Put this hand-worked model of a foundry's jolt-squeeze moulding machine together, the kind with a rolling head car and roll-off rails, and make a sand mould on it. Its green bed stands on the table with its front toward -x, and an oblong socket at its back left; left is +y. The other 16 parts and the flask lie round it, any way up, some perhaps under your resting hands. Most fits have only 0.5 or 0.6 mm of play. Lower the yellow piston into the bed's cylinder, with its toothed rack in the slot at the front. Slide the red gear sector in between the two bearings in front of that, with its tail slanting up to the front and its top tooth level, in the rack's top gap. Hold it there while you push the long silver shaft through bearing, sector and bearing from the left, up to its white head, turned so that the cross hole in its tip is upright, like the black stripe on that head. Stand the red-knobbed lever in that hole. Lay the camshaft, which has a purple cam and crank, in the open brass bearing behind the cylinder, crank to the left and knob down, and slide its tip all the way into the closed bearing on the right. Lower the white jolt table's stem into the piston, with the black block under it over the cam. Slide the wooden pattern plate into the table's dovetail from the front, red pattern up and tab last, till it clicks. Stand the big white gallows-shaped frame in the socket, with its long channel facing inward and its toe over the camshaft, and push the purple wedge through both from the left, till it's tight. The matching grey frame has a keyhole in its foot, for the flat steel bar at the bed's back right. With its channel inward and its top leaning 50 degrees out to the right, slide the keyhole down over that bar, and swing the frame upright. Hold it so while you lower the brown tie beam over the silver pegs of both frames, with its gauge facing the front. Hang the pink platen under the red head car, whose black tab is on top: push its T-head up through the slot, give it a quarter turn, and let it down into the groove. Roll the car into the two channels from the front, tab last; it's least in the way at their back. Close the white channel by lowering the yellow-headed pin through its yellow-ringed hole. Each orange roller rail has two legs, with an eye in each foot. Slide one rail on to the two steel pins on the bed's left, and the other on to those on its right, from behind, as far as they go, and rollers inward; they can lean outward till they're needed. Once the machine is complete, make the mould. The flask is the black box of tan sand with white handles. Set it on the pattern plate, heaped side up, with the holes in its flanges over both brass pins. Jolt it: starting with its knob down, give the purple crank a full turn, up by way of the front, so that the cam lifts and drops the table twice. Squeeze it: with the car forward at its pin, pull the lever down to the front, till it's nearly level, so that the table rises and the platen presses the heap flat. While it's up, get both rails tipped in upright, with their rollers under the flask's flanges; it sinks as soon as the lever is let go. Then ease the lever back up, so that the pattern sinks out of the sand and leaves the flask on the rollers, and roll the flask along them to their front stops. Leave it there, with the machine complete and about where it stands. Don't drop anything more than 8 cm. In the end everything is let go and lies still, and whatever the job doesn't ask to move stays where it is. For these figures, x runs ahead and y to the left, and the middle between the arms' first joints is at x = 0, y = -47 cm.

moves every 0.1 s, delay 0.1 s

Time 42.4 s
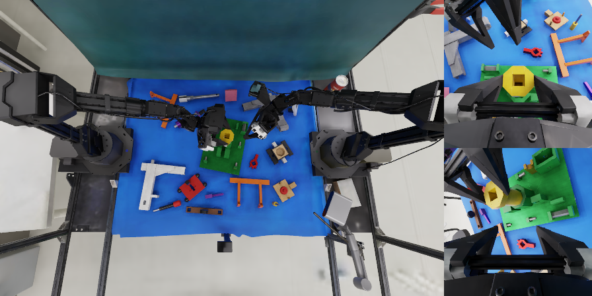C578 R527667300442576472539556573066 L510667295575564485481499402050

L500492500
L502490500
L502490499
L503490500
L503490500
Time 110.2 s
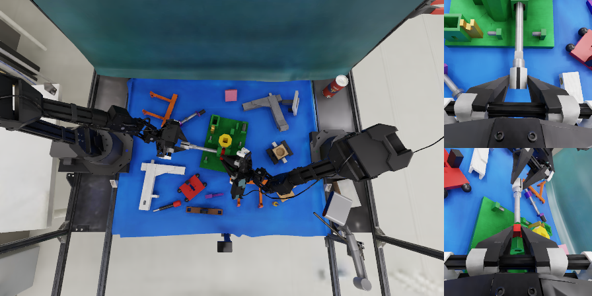C578 R503683279421534550514429569012 L467691292565576489482501402028

L502500499
L502500499
L503500500
L503500499
L504500499
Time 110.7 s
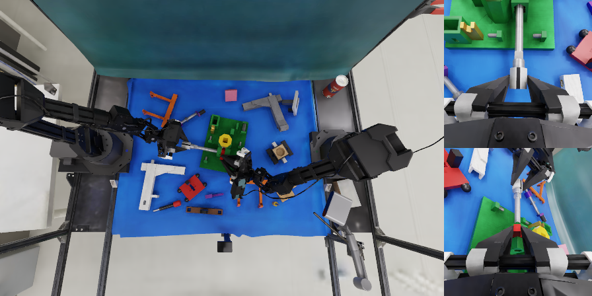C578 R503683279421534550514429569012 L469691292565576489482501402028

L504500499
L504501498
L504501499
L503500499
hold
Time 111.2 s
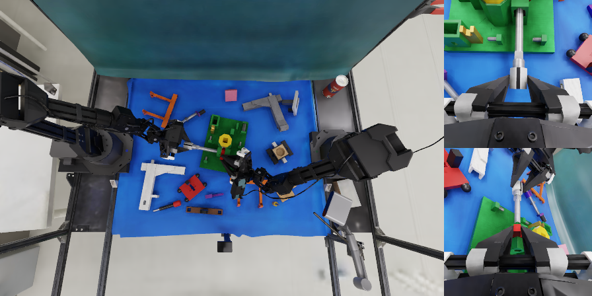C578 R503683279421534550514429569012 L470691292565576489482501402028

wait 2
L502500500
L504500499
L507499499
L507499499499500501490
L510499498
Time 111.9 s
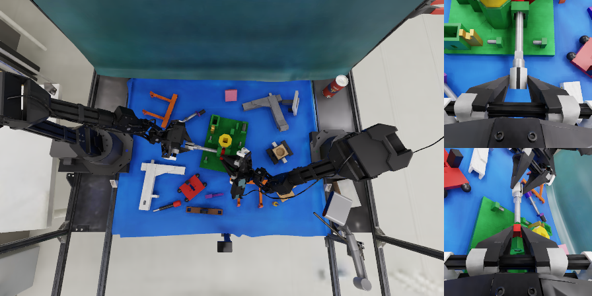C578 R503683279421534550514429569012 L473690291564576489482500402028

L512500498
L515500498
L516500497
L518499497
L517499497
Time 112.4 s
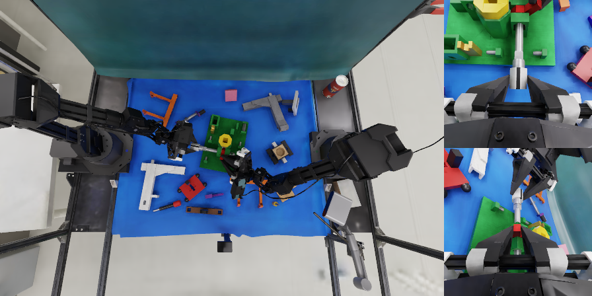C578 R503683279421534550514429569012 L479691290564576488482500402028

L512498499
L510499499
L511499499
L511499499
L508498499
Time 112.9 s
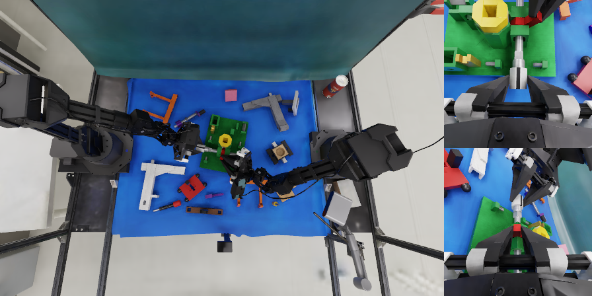C578 R503683279421534550514429569012 L484691289564576488482500402028

L507498499
L508498499
L508498499
L507498499
L504499500
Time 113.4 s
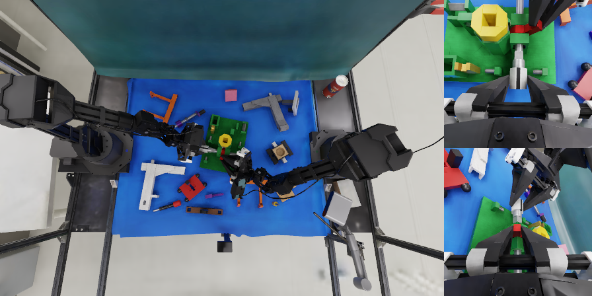C578 R503683279421534550514429569012 L487691289564576488482500402028

L504498500
L502498500
hold
hold
hold
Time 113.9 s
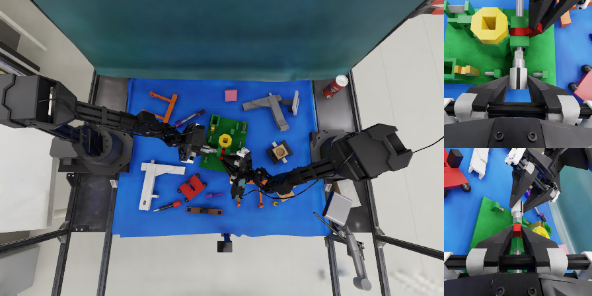C578 R503683279421534550514429569012 L488691288564576488482500402028

L501498501
L501498500
hold
hold
L501498501
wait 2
L501498500
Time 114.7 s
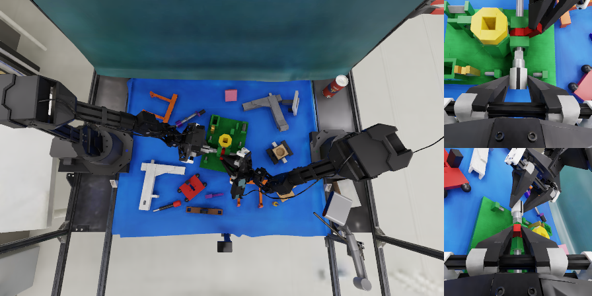C578 R503683279421534550514429569012 L488691288564576488482500402028

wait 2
L501499500
L503497500
L503498500
L503499500
L505498500
L506498499
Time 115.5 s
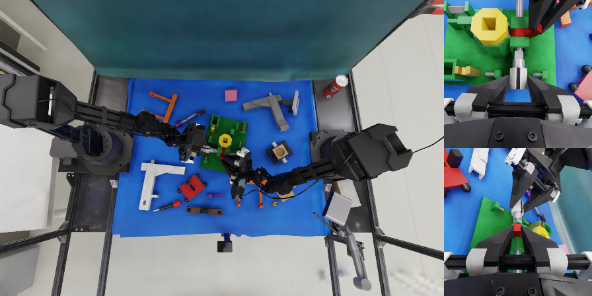C578 R503683279421534550514429569012 L488691288564576488482500402028

L507499499
L506501499
L507501498
L508500499
L508501499
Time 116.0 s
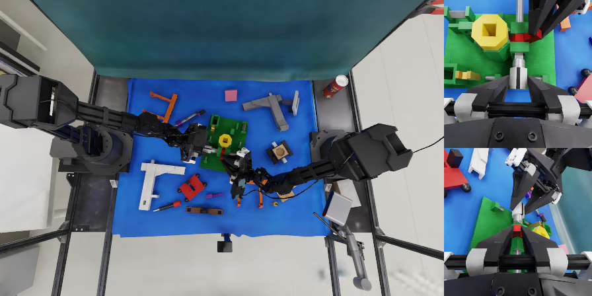C578 R503683279421534550514429569012 L490690288564576488482500402028

L507501499
L506501499
L506501499
L506501499
L506501499
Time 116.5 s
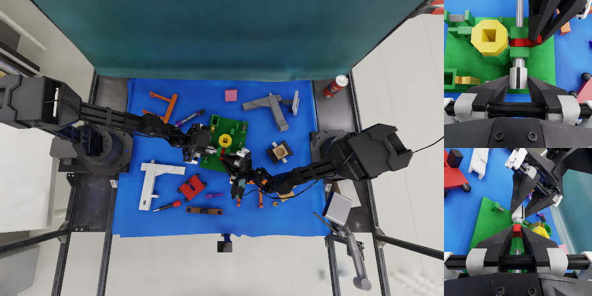C578 R503683279421534550514429569012 L492690288564576488482500402028

L506501499
L506501499
L508500499
L509500499
L509500499
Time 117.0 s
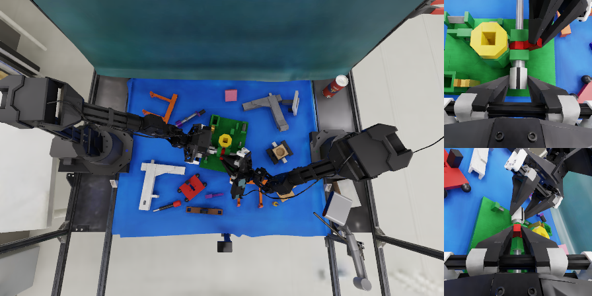C578 R503683279421534550514429569012 L493690287564576488482500402028

L509500499
L509500499
L509500498
L507499499
L504500500
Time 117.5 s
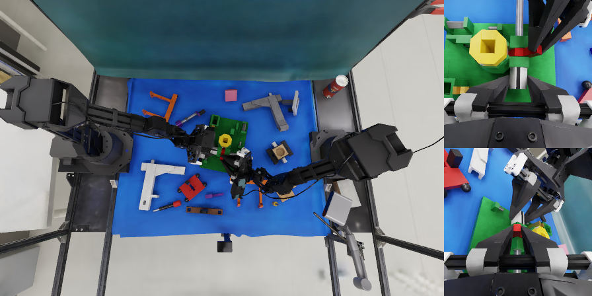C578 R503683279421534551514429569012 L496690287564576488482500402028

L505499500
L504500500
L504500500
L504500500
L504500500
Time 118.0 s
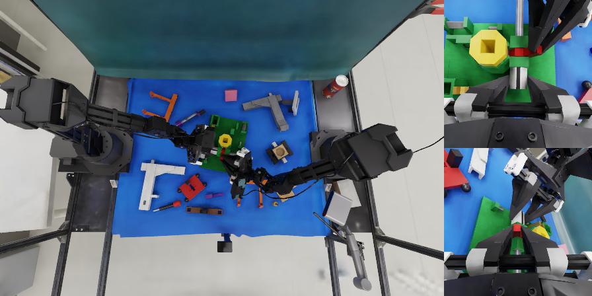C578 R503683279421534551514429569012 L496690287564576488482500402028

L505499500
L504500499
L504500500
L504500499
L505499500
L505499500
L504500500
R500500500500500500515 L502500500500500500515
R500500500500500500515 L500500501500499500515
R499499499500500500511 L501500501500500500512
hold
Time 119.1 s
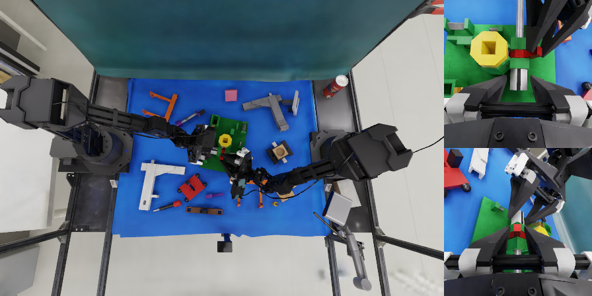C578 R503683279421534550514429569025 L496690287564576488482500402041

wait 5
L499502501
hold
hold
R500500500500500500508 L497497501
R500501500500500500508 L493493502
L488487502
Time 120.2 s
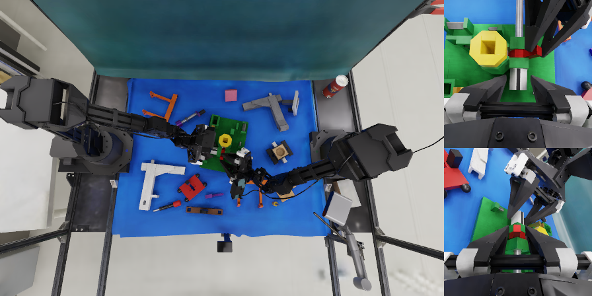C578 R503683279421534551514429569029 L496690287564576488482499402041

L484482503
L484476505502500498500
L486471507503500496500
L496455513506496488500
L506439518509492480500
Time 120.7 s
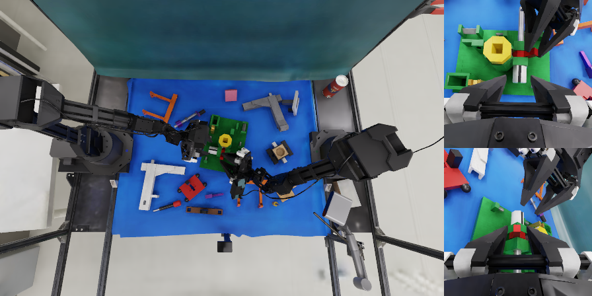C578 R503683279421534551514429569032 L493676289569571490484502401041

R509497495 L505430524510487477500
R517493489 L500429526510485478500
R499488490496497501500 L492440523508486482500
R493489492497497502500 L487460516505489491500
R477486499495497503500 L480459518504486493500
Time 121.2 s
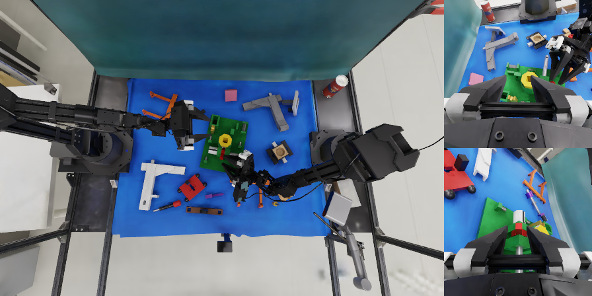C578 R504681276420535549513430571032 L494648299587547513505517402041

R461478507493496505500 L468460518500484496500
R448471514491494506500 L458461517497483498500
R443465524492494507500 L452474505493488503500
R442460528494493508500 L450485495490493507500
R446456535496494508500 L450495479487501509500
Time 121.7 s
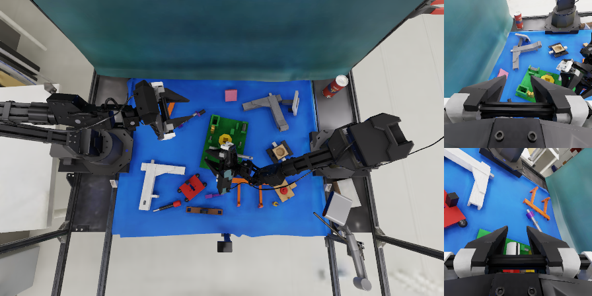C578 R485673281414534539511439578032 L478630307585543532526519405041

R450454538498494507500 L451501468486508511500
R454455544499494505500 L458504461487513509500
R458457547500493504500 L465506458487516508500
R461465554501492499500 L476506465490514506500
R463472558502491495500 L483505472493512504500
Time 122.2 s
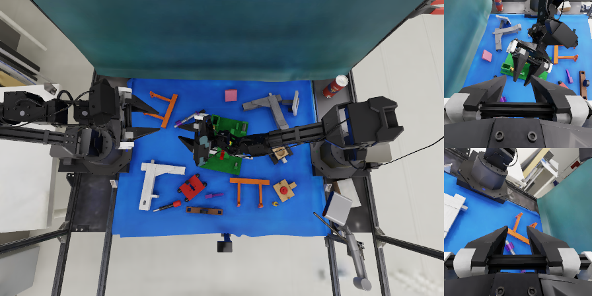C578 R464655299408528528507441581032 L458626294583555511510505401041

R470488557501490489500 L492507483496507504500
R476500554500490484500 L498508492499504503500
R487519542497490477500 L502509496500502503500
R494533531495490473500 L503508498
R505547517493490469500 L503508498
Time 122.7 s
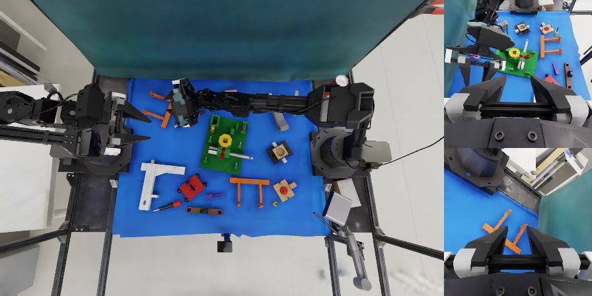C578 R454656322415550514480444580032 L454625289583556502503500400041

R512554505491491467500 L503509498500501503500
R523554502489493465500 L502508498
R531553502490494464500 L502505499
R533540505492497469500 L501502500
R531529507493499474500
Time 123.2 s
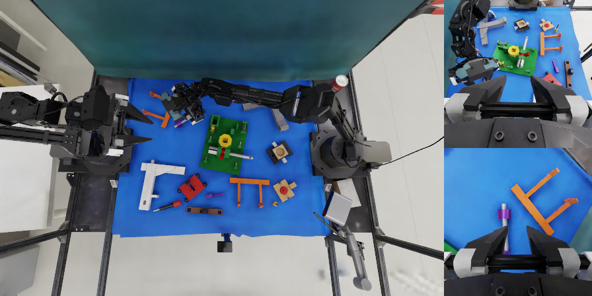C578 R462682324452588495447476582032 L454627288581558502502500400041

R522515506495500483500
R515506503497500489500
R506498500498500495500
R502495500
R499493499
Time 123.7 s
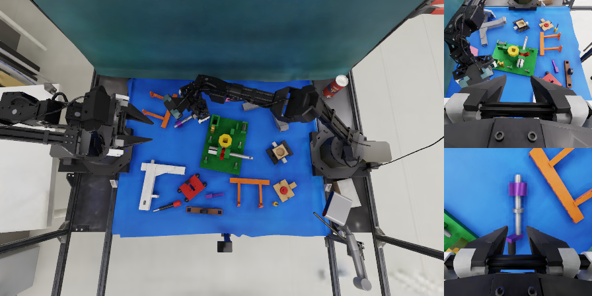C578 R471690326474596490443493582032 L455627288581558501502500400041

R498494499
R498494499
R498493500
R499496499
R499496500
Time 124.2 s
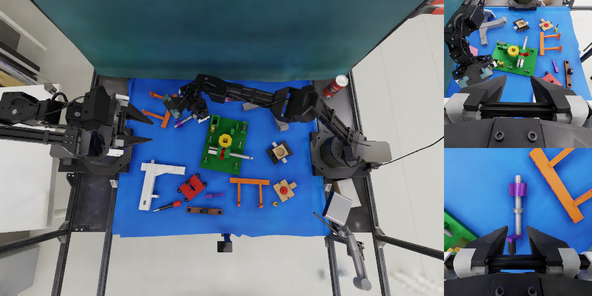C578 R471690326474596490443493582032 L455627288581558501502500400041

R499496501
R499497500
R500498500
R499498500
R500498499
R499498500
R499498499
R500498500
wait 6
R500498500
R498506500
R497512499
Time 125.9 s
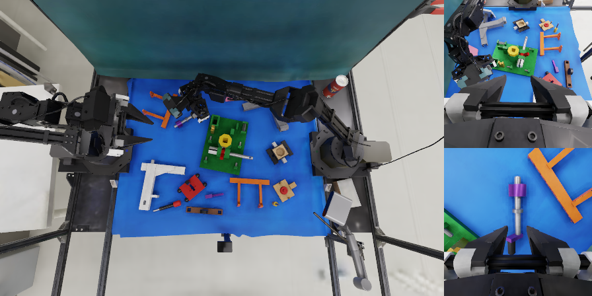C578 R470689326473596489444493582032 L455627288581558501502500400041

R497516498
R497520499501500499500
R498524497
R497522497
R498521496
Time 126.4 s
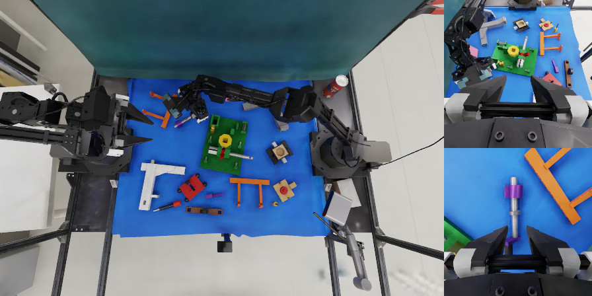C578 R469692327471595491444491583032 L455627288581558501502500400041

R498521494
R497519495500499499500
R498517495
R498516495
R499516496
